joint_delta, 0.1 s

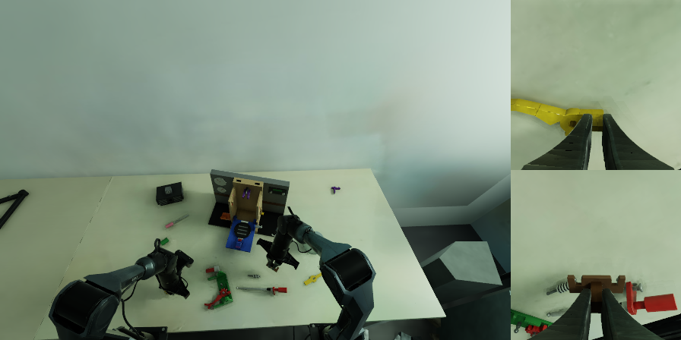R joints 25 106 -61 20 63 49, 230 -125 68, -27 20 -94, -58 -81 -1, 8. L joints -21 94 -32 2 45 12, 167 245 24, -15 10 -98, -57 -82 0, 10. Camera -54 -41 936, 66 -3 -75, -3 -100 1

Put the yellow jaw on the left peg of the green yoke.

R500500500500500500492 L500500500500500499490
